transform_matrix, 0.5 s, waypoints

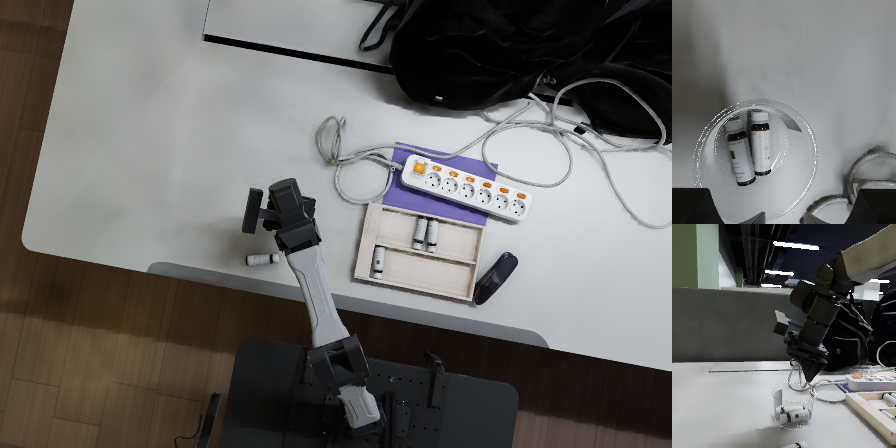R 443 227 116, 29 30 -91, 96 -7 29, 32. Camera 326 114 1508, 7 2 -100, 18 -98 -1
matrix: -0.024 0.955 0.295 0.443 0.953 -0.068 0.295 0.227 0.302 0.288 -0.909 0.116; gripper: 0.032

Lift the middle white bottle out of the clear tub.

matrix: -0.068 0.983 0.171 0.442 0.866 -0.027 0.500 0.276 0.496 0.182 -0.849 0.064; gripper: 0.031
